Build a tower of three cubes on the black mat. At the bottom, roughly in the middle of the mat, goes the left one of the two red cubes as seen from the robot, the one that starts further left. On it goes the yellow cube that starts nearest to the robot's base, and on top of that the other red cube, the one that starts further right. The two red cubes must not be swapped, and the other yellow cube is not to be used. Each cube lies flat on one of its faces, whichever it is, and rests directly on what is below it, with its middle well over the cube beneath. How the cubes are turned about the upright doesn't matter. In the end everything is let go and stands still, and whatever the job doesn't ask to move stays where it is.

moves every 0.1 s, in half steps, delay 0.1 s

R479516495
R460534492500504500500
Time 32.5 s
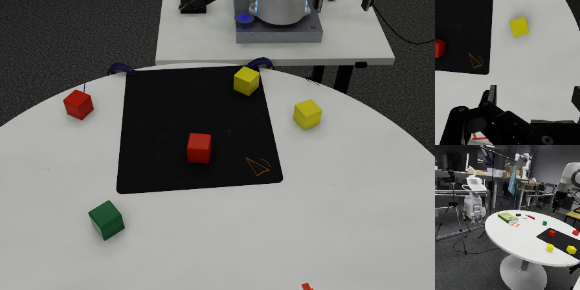C546 R555620448495600497599505514090e546523567

R421566482499506498500
R389590472499508498500
R366608468502510499500
R360616464502512499500
R362616463502512499500
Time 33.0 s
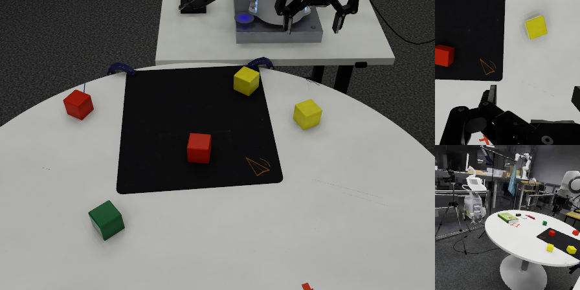C546 R537635444497600498600503507090e544523558

R364616462502512499500
R367614461501512497500
R368612458500514496500
R367610452500514496500
R366612450500514496500
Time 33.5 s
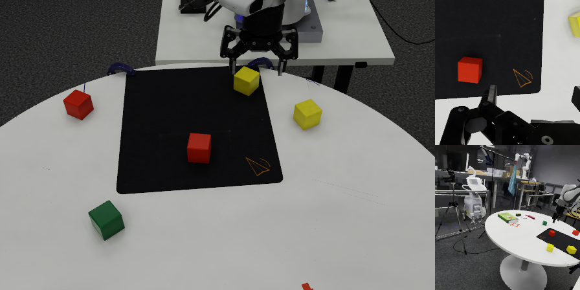C546 R515654441498600499600502497090e540526541

R365612448501512497500
R363614449501512497500
R383598452501508497500
R401584457
R436552463
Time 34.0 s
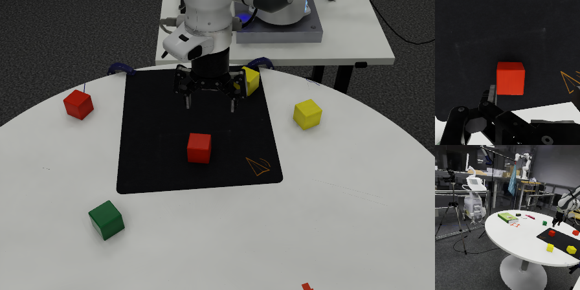C546 R491674436500600501599501488090e533536521

R467526470
R487506475
R497496481
R499494485
R499494489
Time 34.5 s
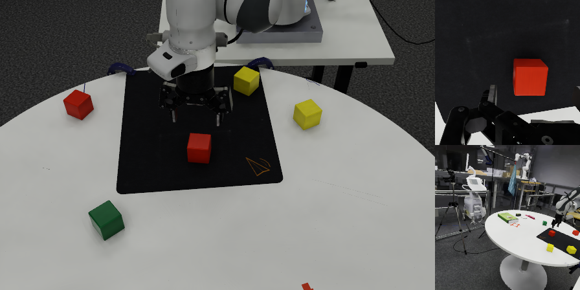C546 R485679433499600502599501488090e530541515

R498496492
R498498496
hold
hold
hold
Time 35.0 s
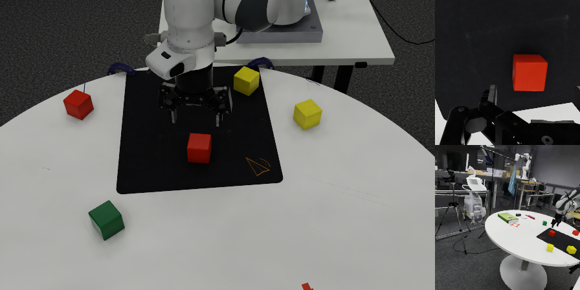C546 R485679432500600500599500489090e530541515

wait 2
R500518496
R501536493
R499568489
R495594487
R494596488
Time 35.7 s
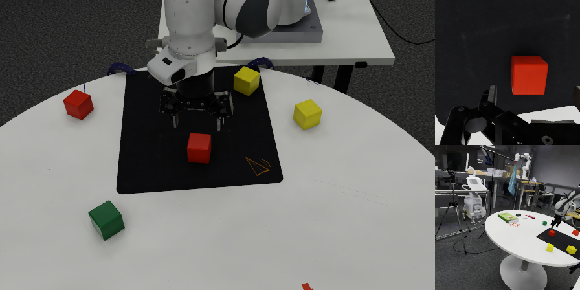C546 R486683431501600500599499489090e529543512

R492586488
R493556490499500503460
R494528489498500501460
R495506491498500501460
R496496493498500501460
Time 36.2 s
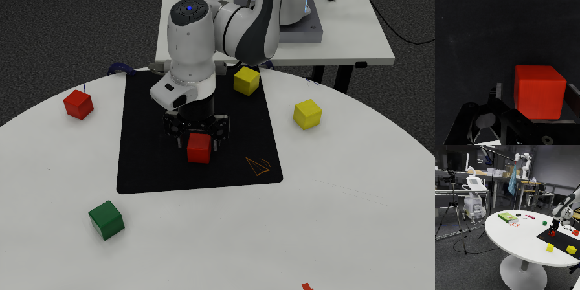C546 R486696431501600501599500488071e526550505

R497496495498500501460
R499498498498500501460
R498470505500500500460
R498442510500498500460
R494422557500498500460
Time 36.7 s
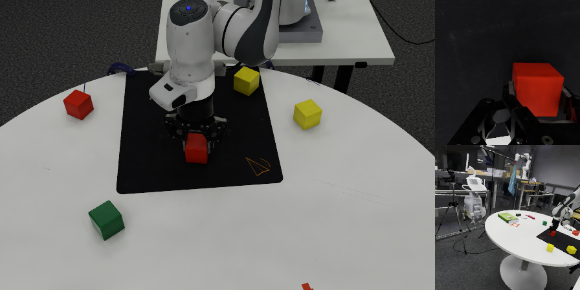C546 R485695430500600500599500488050e526549506

R492408610
R492436664
R494468699
R501506673
R506534634
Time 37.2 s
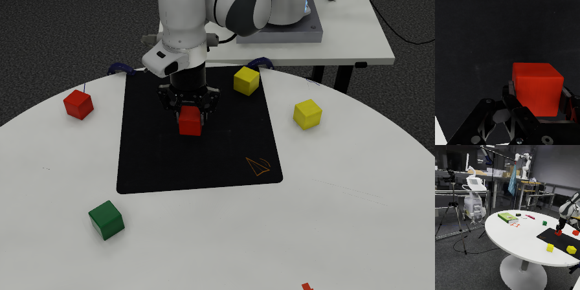C546 R481688447501600500599499489050e526541516

R514530579
R517516536
R513502511
R508494503
R505494504
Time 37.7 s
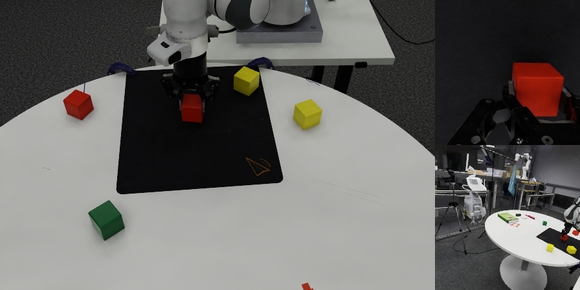C546 R482692460501600501599499489050e525538520

R503494505
R504494507
R505494506
R505494504
R504492503
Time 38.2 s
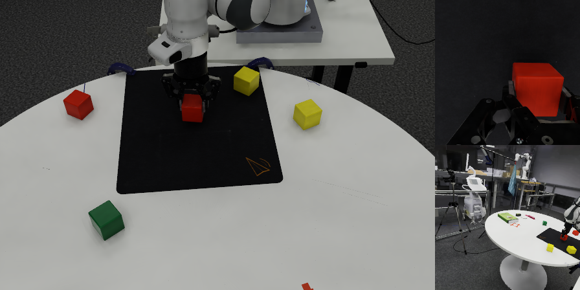C546 R482692460500600501599500489050e525538520

R503494501
hold
hold
hold
hold
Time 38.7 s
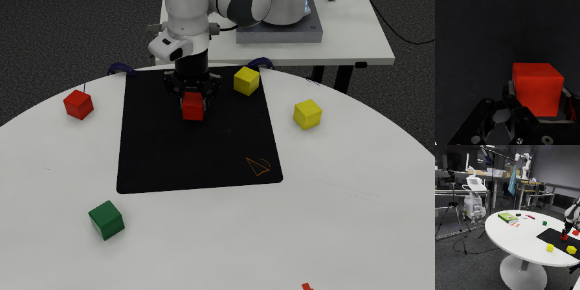C546 R482691460500600500599500489050e526538521

hold
R498514496
R497524495
R497534495
R495540494
R491536496
R488530495
R487522493500502500540
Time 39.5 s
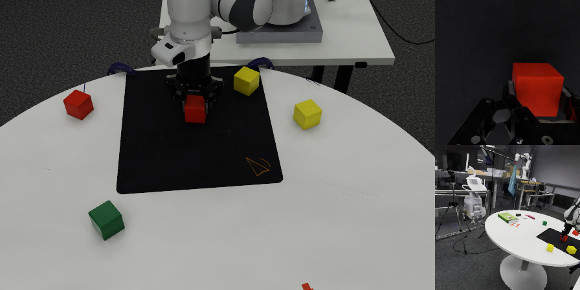C546 R484694461501600500599499489050e525539519

R486516491500502500540
R488490490500502500540
R488466490500500500539
R506426508500508500529
R527390531502518499520
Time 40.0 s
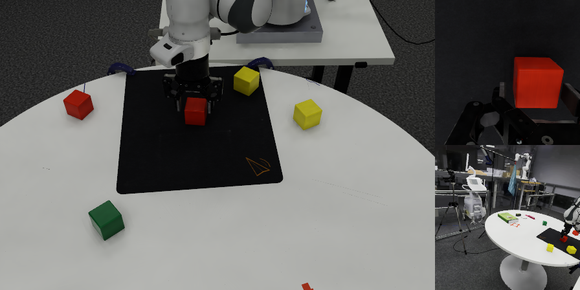C546 R482693460500600499599500489074e526538520

R564390568504532498511
R600402602504542498500
R626430626504550498500
R635450640504554498500
R635468640502554499500
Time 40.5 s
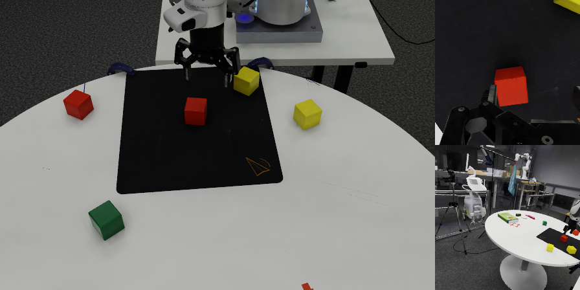C546 R493679470500600500595500469090e534528537

R628476634500554500500
R600500606498544501500
R573518577496534502500
R536518544496522502500
R514514522499514503500
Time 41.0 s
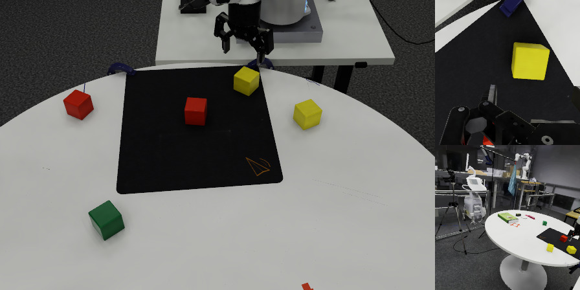C546 R514678490501600501584499445090e540523557

R502506508499508503500
R498500501501506502500
hold
hold
hold
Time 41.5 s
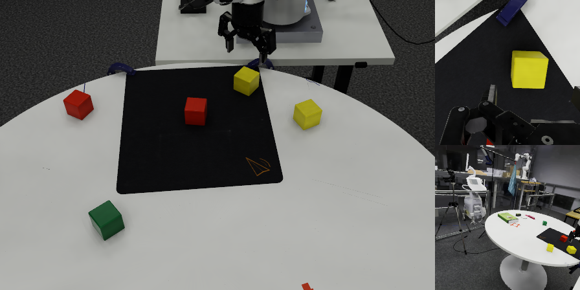C546 R515679491501600500582499442090e540523557

hold
hold
hold
hold
hold
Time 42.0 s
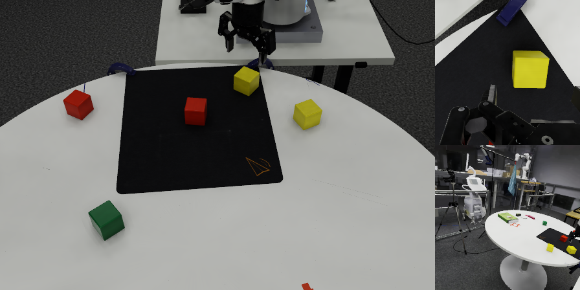C546 R515679491500600500581500441090e540523556

R502516499
R504532498
R505564497
R506594495
R504600495
R497596499504496503500e473550343
R494574497504494503460
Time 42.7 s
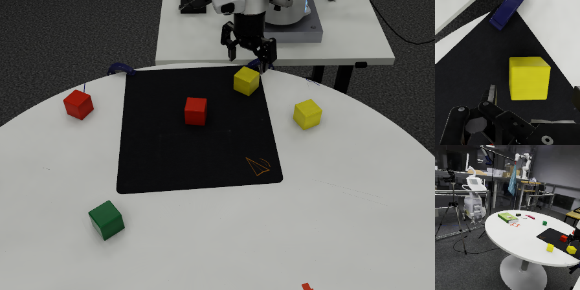C546 R517688491502600499580498440090e539525544

R489550497504496503460
R487528496501496502460
R488512495499498503460
R491506496498498501460
R492504497498498501460
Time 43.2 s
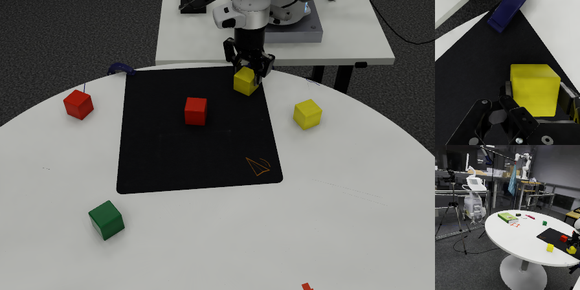C546 R516695491501600501580500440054e536530532

R488476495498496501460
R486446494499496503460
R460412467500480500460
R446382443501468497490e504460635
R418386414500454496490
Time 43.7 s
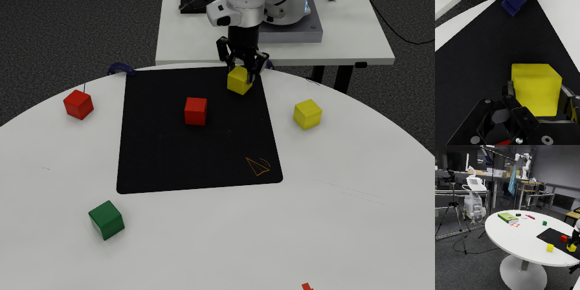C546 R511691488499600501585502447051e537528535

R396402398498446496490
R383434391501440497490
R377460388505438497490
R398504406508452498490
R418540428508466498490
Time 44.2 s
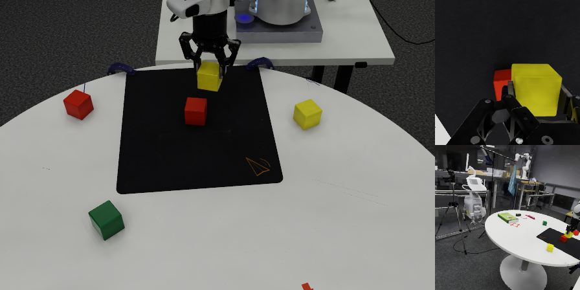C546 R488673466499600497598500480051e534527540

R452550459508480498490
R479542481508490498490
R495522491505494497490
R503504492
R504494495
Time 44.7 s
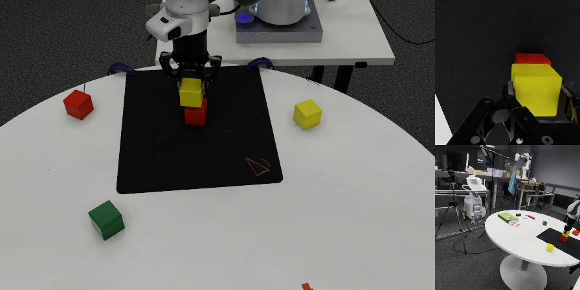C546 R481680462499600500599501489051e532532528

R505492497
R506494499
R505496502
R505496502
R504496503
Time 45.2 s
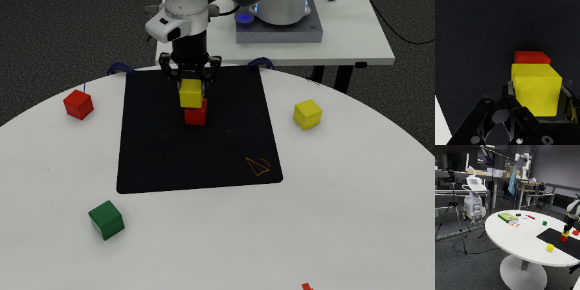C546 R482680461500600500599500489051e532532528

R504496503
R503496501
R503496501
hold
hold
hold
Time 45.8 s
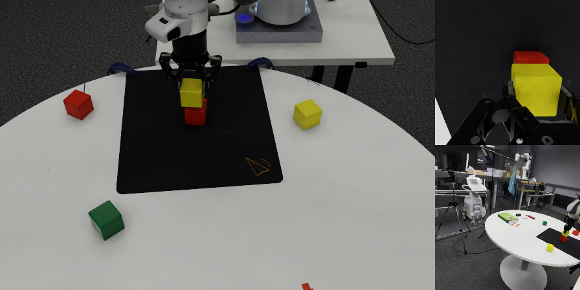C546 R482679461500600500599500489051e532532528

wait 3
R504510503
R506518503
R505524502
R502528499
R494526497
R488522495
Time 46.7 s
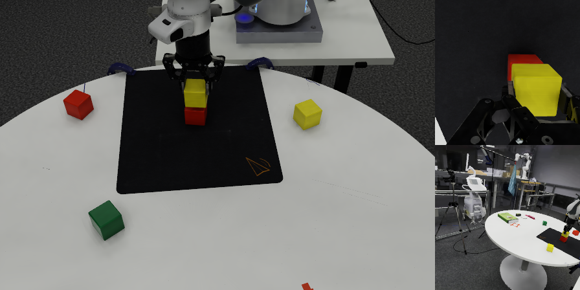C546 R484681462502600500599498489051e532532528

R486520494500500504539
R486518491499500507539
R486490491499500507539
R486462491499500507531
R473416496500504504521
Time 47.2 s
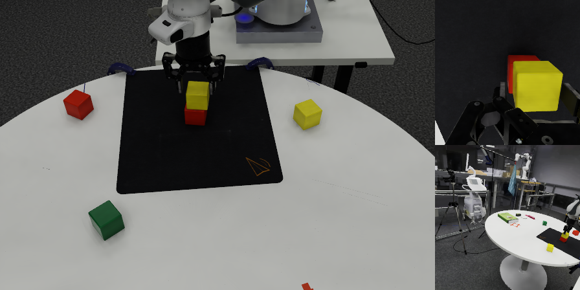C546 R484681462502600500599498489073e531532529

R460372501500510504512
R417390509501518502500
R379426518501524502500
R348482524503528501500
R330524525507528501500
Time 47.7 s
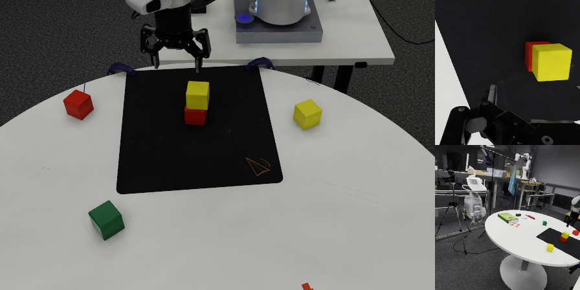C546 R471664462501600497598499482090e531529537

R325552518509528500500
R320564509509528500500
R318570504509528500500
R317568502507526501500
R317566502507524501500
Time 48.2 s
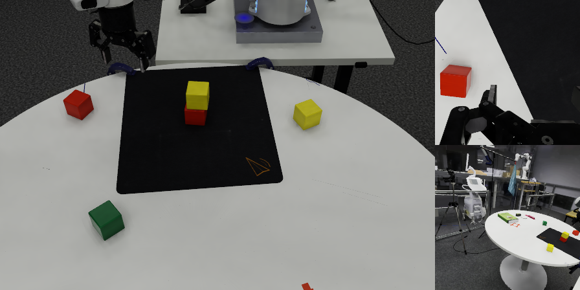C546 R440669468500600498593499462090e520536527

R318564501506522499500
R344558495506516499500
R369552491504512498500
R416540485504506498500
R454528481
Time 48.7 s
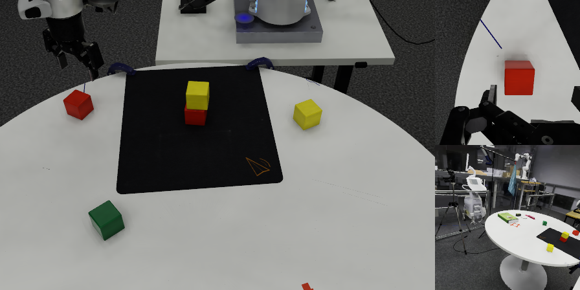C546 R412677472500600499587500450090e506550517

R481518481
R493512481
R497510486
R495510491
R496510493
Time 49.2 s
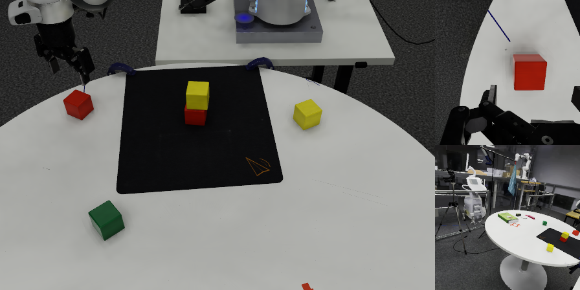C546 R408679470500600500587500450090e502554515

R495508496
R496506497
hold
hold
R501496502
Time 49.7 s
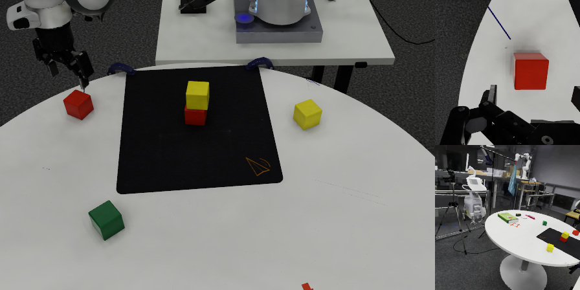C546 R408681469501600500587500451090e502556514

R502496504
R502496504
R502496504
R502496504
R504496503
R503498501
R504498500
R504498500
R504514500500498500500
R504530498
R504562498500496500500
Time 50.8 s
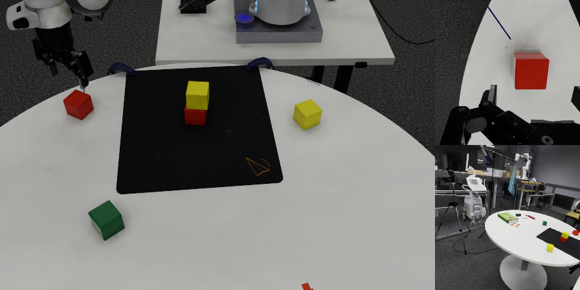C546 R408681469501600501587500450090e502556514

R502592495
R497598495499494503500
R490592494497494504500
R483564493496494505460
R478536491496494505460
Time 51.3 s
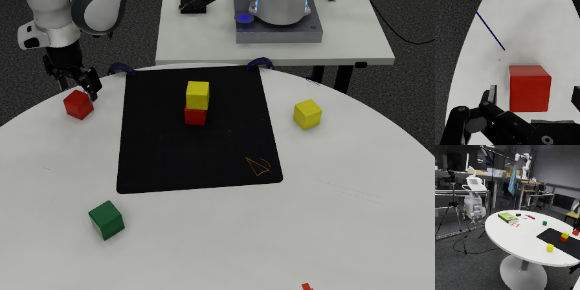C546 R411693470502600503586499450088e500561511

R478516491494494505460
R478508489494494505460
R481508490494494505460
R485510492496494505460
R490486494496496502460
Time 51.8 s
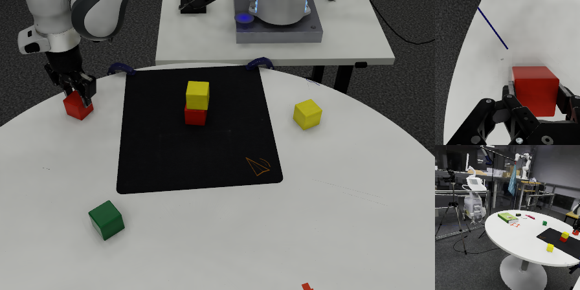C546 R409695469501600502587500451050e499563511

R498460496498496501460
R531424495498492501460
R569390494500488500490
R621386498502480499490
R665394505504476498490
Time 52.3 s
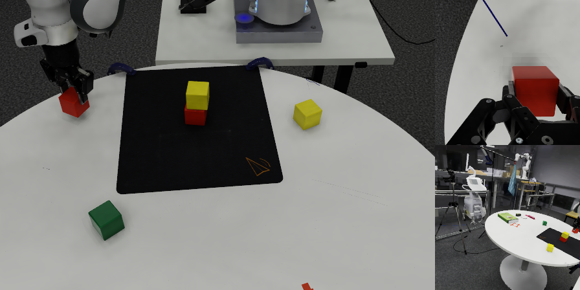C546 R410688466499600499589500454050e501558513

R692412511505472497490
R699426519504472498490
R696436523504472500490
R691438525503472501490
R688438524503474501490
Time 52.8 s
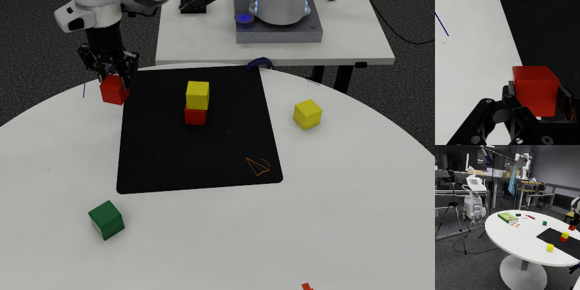C546 R440674461501600500596499472050e518541521

R685436524501476502490
R685440522501478502490
R682446521501480502490
R648476520501488502490
R613506523499492503490
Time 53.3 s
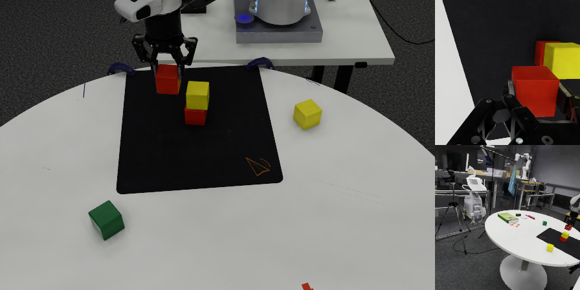C546 R472666460501600501599499489050e530530534

R565514525
R531514525
R513504520
R506496517
R507494514
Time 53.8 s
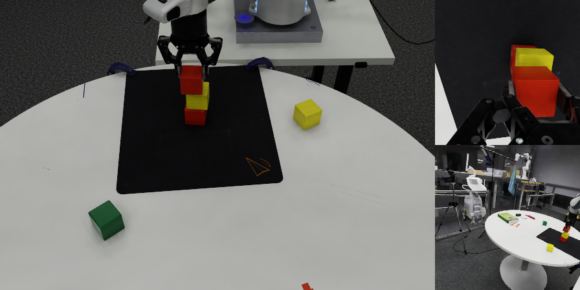C546 R482668461501600500600499493050e533528538

R507494514
R506494512
R507494510
R505496506
R502498504
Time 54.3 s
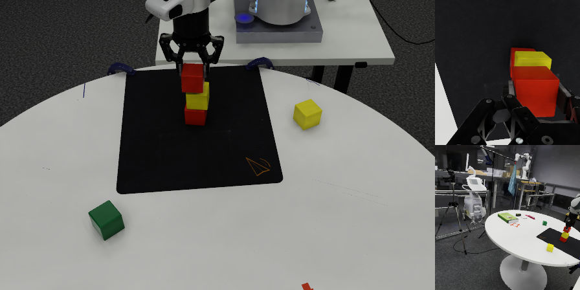C546 R483667462500600500600500491050e533527539

hold
hold
R497502499
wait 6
R503510496
R508518494
R508524494
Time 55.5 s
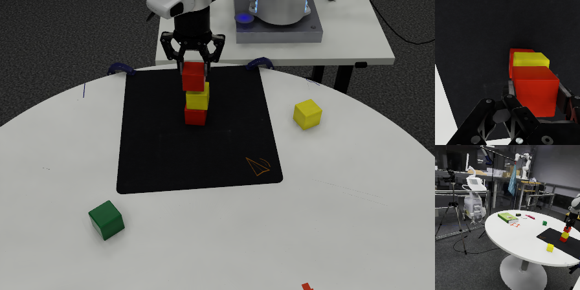C546 R484667463500600500600500491050e534527540

R506530495
R504526495
R503520496
R504512495498502496540
R504510495498502496540
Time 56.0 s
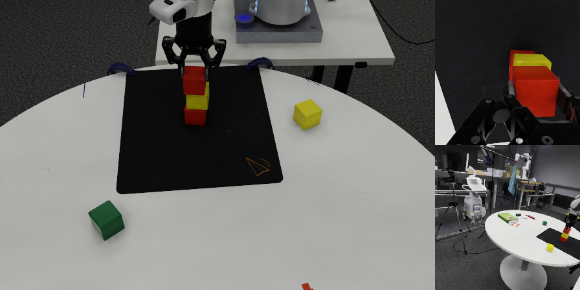C546 R484670463498600501600502492050e534528538

R504488495498502496540
R504468495498502496532
R504424495500502496523
R505384497500502496513
R505376502
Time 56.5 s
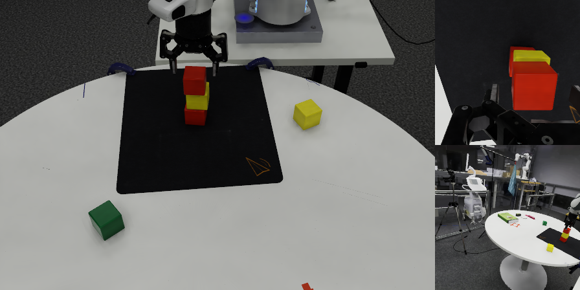C546 R484666461499600500600501491088e534527540

R505382509
R506420515
R505456518
R502482517
R502494517506500499500
